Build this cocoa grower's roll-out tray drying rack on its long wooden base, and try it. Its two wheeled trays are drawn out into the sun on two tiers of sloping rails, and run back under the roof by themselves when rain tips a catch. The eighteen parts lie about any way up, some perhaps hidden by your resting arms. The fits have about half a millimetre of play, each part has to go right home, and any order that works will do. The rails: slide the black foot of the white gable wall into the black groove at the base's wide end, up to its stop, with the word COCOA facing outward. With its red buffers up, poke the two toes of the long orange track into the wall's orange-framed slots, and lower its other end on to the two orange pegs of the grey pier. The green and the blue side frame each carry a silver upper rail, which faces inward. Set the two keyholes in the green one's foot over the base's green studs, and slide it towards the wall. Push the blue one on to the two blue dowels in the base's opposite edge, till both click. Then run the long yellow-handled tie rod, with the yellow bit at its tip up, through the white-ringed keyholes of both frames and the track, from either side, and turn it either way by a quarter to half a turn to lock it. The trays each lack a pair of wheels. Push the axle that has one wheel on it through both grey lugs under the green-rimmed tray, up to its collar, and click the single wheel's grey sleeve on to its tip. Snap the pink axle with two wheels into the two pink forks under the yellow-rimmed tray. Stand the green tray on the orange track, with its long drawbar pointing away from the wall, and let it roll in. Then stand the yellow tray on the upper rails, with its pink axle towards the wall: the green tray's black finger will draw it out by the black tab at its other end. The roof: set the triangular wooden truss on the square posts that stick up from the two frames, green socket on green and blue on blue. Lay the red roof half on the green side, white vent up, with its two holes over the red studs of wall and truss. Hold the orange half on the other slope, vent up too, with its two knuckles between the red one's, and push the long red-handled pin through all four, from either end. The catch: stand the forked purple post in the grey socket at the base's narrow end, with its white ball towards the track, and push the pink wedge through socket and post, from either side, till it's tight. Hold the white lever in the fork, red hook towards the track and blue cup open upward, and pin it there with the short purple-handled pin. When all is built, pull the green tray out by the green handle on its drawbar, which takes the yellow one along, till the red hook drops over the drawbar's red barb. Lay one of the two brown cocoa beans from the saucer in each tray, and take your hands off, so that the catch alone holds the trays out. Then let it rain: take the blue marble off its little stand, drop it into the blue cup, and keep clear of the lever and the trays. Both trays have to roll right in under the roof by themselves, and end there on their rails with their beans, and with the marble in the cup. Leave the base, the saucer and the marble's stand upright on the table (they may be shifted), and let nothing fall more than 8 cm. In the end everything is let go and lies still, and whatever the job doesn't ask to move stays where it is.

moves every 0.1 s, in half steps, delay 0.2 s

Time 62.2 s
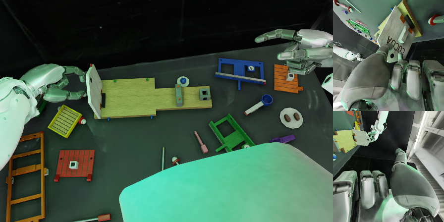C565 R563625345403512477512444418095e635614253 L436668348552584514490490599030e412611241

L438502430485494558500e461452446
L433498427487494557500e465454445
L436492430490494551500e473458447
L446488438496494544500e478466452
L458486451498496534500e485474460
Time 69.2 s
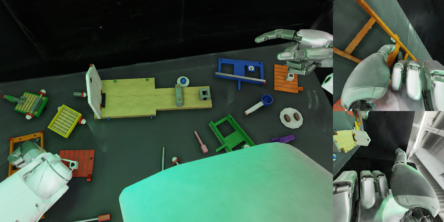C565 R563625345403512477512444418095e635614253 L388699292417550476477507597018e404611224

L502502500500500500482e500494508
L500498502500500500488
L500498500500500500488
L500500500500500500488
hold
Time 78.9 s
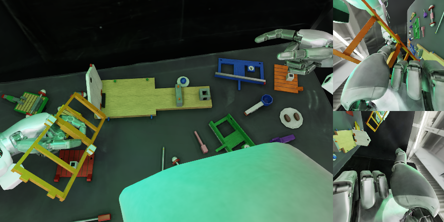C565 R563625345403512477512444418095e635614253 L452642299597517481506556583014e398593211

L510504502488496491490
L509504504488496491490
L510504502490498491490
L510504502491498494490
L507504504491498494490
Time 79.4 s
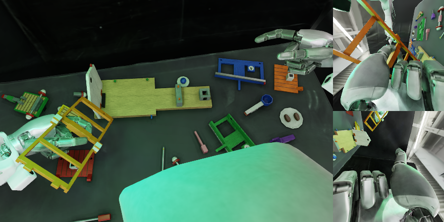C565 R563625345403512477512444418095e635614253 L455643300598505483510565576014e399594213

L507504504491498494490
L506502501495498497490
L504502501495498497490
L504502501493496496490
L508504502493496496490
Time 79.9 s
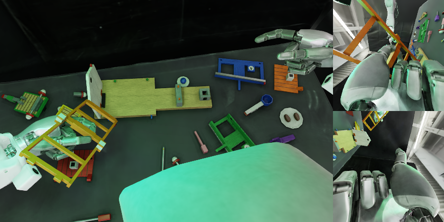C565 R563625345403512477512444418095e635614253 L457643301599500485511569572014e399595214

L508504502493498496490
L506502501493498496490
L506502501493498496490
L507504504493496496490
L507504504493496496490
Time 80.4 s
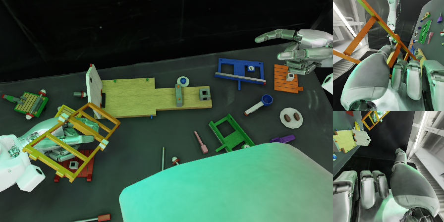C565 R563625345403512477512444418095e635614253 L458644301599496487512573567014e399595214

L506502501493498496490
hold
hold
hold
hold
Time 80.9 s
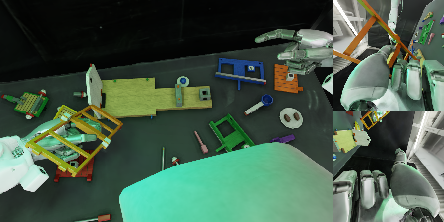C565 R563625345403512477512444418095e635614253 L460644302599493490512576564014e399595215

L512504503487494493490
L521508507476488488490
L517508506481492492490
L517506506481492492490
L522508509476488490490
L519508506481490492490
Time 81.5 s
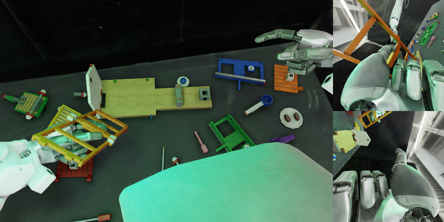C565 R563625345403512477512444418095e635614253 L463646303599485497514583554014e399596215

L517508506481490492490
L521508507476488490490
L519506506481490494490
L519508506481490494490
L522510509475486492490
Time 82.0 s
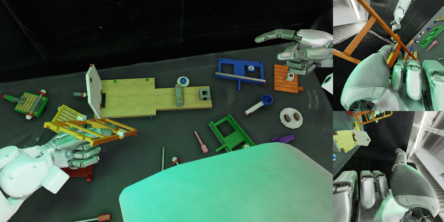C565 R563625345403512477512444418095e635614253 L469648305597478513516591537014e399597216

L517508506481488494490
L517506506483488494490
L522510509478486491490
L519508506481490494490
L517508508481488494490
